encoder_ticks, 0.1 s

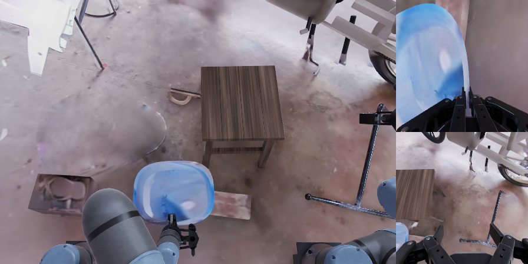R joints -72 -54 -111 -77 82 15, 379 -484 636, 48 1 -88, 1 -100 0, 88. L joints -148 -124 -153 21 112 32, 155 118 125, 44 2 -90, -90 -4 -44, 8. Camera 0 3 1381, 41 1 -91, 1 -100 -1
1227,1429,786,1168,2980,2215,88,364,633,303,2290,3324,2412,8

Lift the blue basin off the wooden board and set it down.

1227,1429,786,1168,2980,2215,88,598,547,223,2509,3272,2586,0
